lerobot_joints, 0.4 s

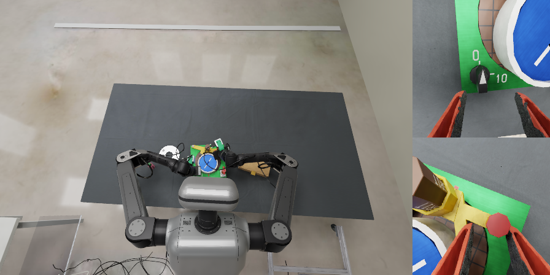R joints 18 152 -56 -56 -82 73, 435 -56 97, 51 24 -83, 44 -90 0, 33. L joints -22 152 -40 30 87 -113, 288 84 113, 11 -20 -97, 6 -98 21, 50. Camera 78 5 1225, 37 1 -93, 3 -100 0
{"right_j1.pos": 17.9, "right_j2.pos": 152.4, "right_j3.pos": -56.1, "right_j4.pos": -56.4, "right_j5.pos": -81.8, "right_j6.pos": 72.7, "right_grip.pos": 34, "left_j1.pos": -21.7, "left_j2.pos": 151.8, "left_j3.pos": -40.5, "left_j4.pos": 29.6, "left_j5.pos": 87.4, "left_j6.pos": -113.0, "left_grip.pos": 51}

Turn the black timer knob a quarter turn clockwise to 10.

{"right_j1.pos": 22.1, "right_j2.pos": 152.1, "right_j3.pos": -53.8, "right_j4.pos": -52.9, "right_j5.pos": -83.1, "right_j6.pos": 74.1, "right_grip.pos": 41, "left_j1.pos": -21.7, "left_j2.pos": 151.8, "left_j3.pos": -40.5, "left_j4.pos": 29.6, "left_j5.pos": 87.4, "left_j6.pos": -113.0, "left_grip.pos": 52}
